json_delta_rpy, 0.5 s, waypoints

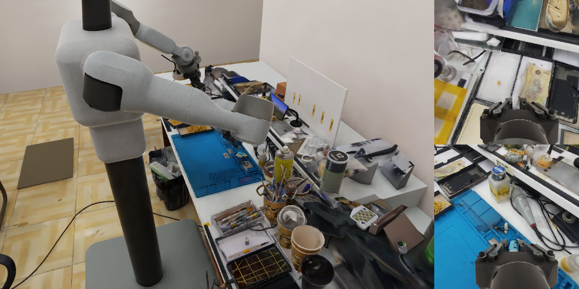R 475 129 62, 39 42 -82, 74 -68 0, 20. L 459 579 81, 41 12 -91, 28 -96 0, 15. Camera 21 -927 852, 26 78 -57, 95 -32 -1

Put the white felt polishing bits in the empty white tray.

{"right": {"position": {"x": 19.4, "y": 38.9, "z": -6.1}, "rotation": {"roll": 0.0, "pitch": 0.3, "yaw": -1.6}, "grip": 0.24}, "left": {"position": {"x": -0.1, "y": 0.2, "z": 0.0}, "grip": 0.18}}
